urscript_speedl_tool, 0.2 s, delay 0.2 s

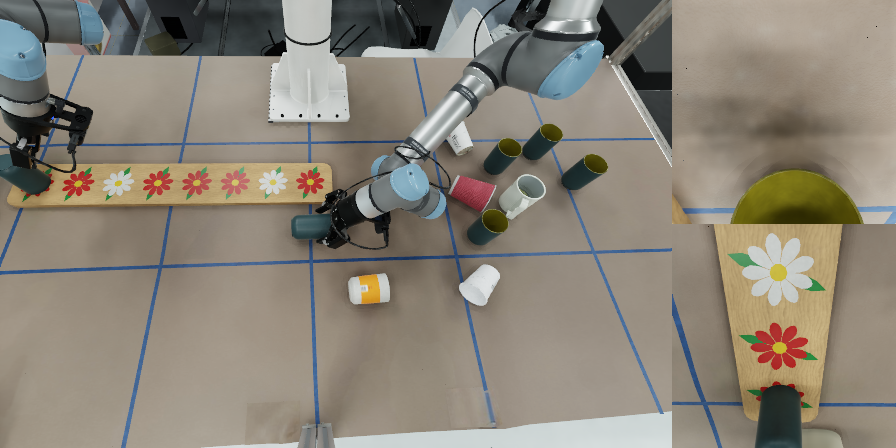R -656 613 448, -53 85 -3, 5 0 -100, 88. L -11 780 344, -66 75 -3, 4 0 -100, 88. Camera 810, 4 91 41, 100 -5 0

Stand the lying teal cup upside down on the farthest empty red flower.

speedl(in_tool([0.000, 0.000, 0.000, 0.00, 0.00, 0.00]), a=5) # right
rq_move(1) # right
speedl(in_tool([0.042, 0.021, -0.182, 0.03, 0.48, -0.39]), a=5) # left
rq_move(1) # left
